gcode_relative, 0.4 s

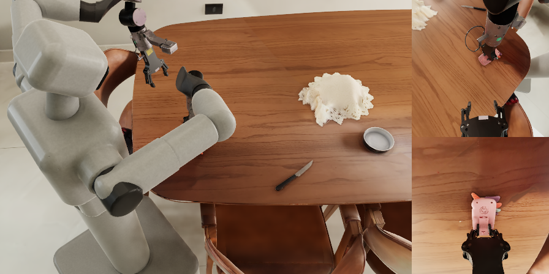R 415 56 37, 1 3 -100, -76 65 1, 25. L 404 264 157, 8 -33 -94, -97 -25 0, 70. Camera -85 -644 1162, 37 46 -81, 78 -62 0

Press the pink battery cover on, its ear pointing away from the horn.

T1 G91 G1 X0.1 Y0.4 Z16.2 A0.1 B0.0 C0.0 S38.4
T2 G91 G1 X0.0 Y0.0 Z0.0 A0.0 B0.0 C0.0 S70.6
